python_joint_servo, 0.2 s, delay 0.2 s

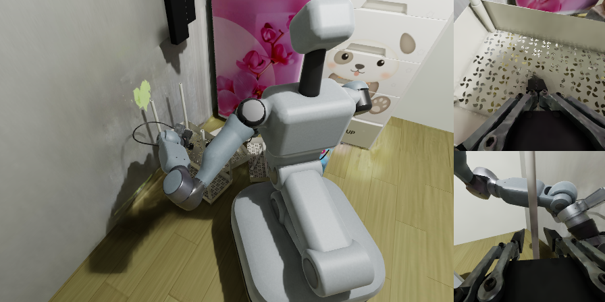R joints -28 81 -54 95 35 0 -32, 119 361 452, -41 91 1, 91 41 0, 42. L joints 117 -40 -68 -109 -26 24 45, 316 415 290, 53 -35 -77, -57 -82 -1, 0. Camera -652 442 1299, 66 -15 -74, -23 -97 0
right.servo_j([-0.480, 1.419, -0.939, 1.658, 0.617, 0.009, -0.556])
right.gripper.move(0.042)
left.servo_j([2.044, -0.706, -1.194, -1.907, -0.447, 0.419, 0.792])
left.gripper.move(0.000)

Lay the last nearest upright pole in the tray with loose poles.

right.servo_j([-0.485, 1.446, -0.946, 1.641, 0.611, 0.001, -0.544])
right.gripper.move(0.043)
left.servo_j([2.051, -0.705, -1.185, -1.901, -0.441, 0.428, 0.787])
